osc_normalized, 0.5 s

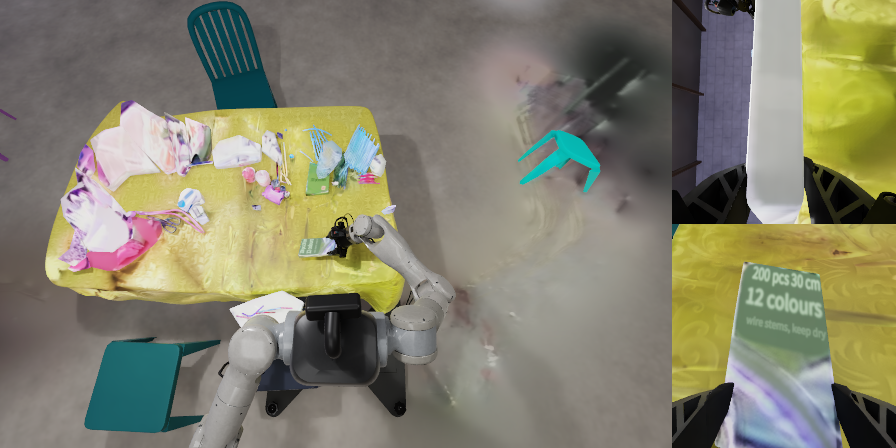R 368 15 50, 0 64 -77, 100 0 0, 64. L 45 329 25, 97 -24 0, 0 0 -100, 26. Camera -19 -15 1275, 37 0 -93, -5 -100 -2

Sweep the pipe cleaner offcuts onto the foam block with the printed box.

[0.099, -0.096, 0.001, 0.000, 0.000, 0.000, 0.43, 0.113, 0.072, 0.023, -0.002, -0.001, 0.126, 1.00]
